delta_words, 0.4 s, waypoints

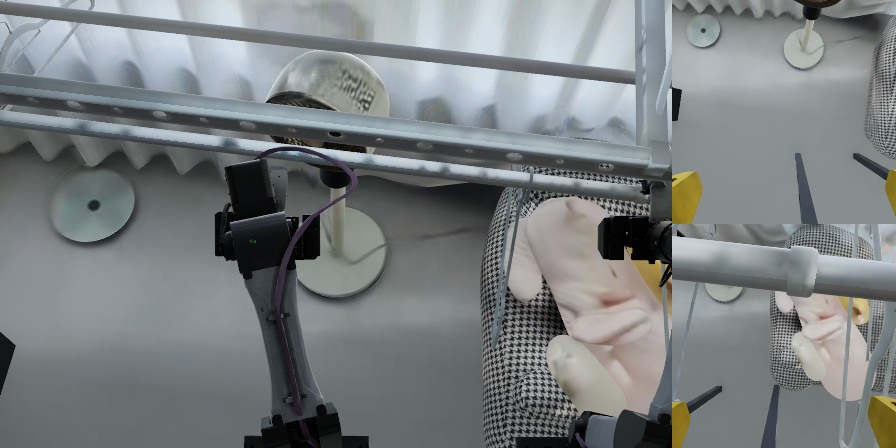R 458 1127 519, 1 88 48, 100 -1 0, 94. L -99 1127 524, -2 89 46, 100 1 1, 94. Camera 1445, 0 90 43, 100 0 0

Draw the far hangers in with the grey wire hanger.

L right 26 down 7 tipaway 5 cw 4 tipleft 5 close 55
